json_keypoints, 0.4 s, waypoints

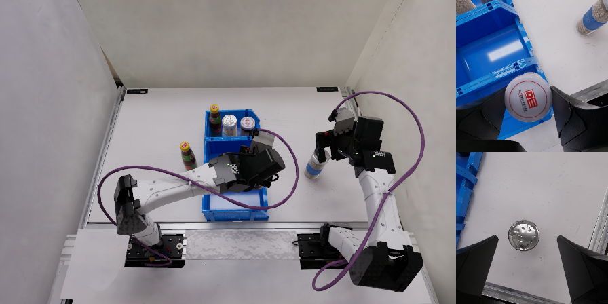R 287 -307 209, 74 19 -64, 29 -96 5, 88. L 194 -57 222, 67 -30 -67, -37 -93 5, 62. Camera -167 20 950, 51 2 -86, 0 -100 -3
{"right": {"points": [198.0, -330.5, 286.1, 271.3, -255.6, 206.5, 302.6, -359.2, 211.6]}, "left": {"points": [113.5, -20.5, 303.0, 179.0, -95.0, 224.0, 209.6, -18.8, 220.2]}}

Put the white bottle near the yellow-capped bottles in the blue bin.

{"right": {"points": [193.7, -327.6, 247.2, 255.7, -253.7, 157.6, 283.1, -358.7, 155.6]}, "left": {"points": [111.1, -19.4, 253.9, 179.2, -73.3, 168.4, 195.5, -34.6, 167.3]}}
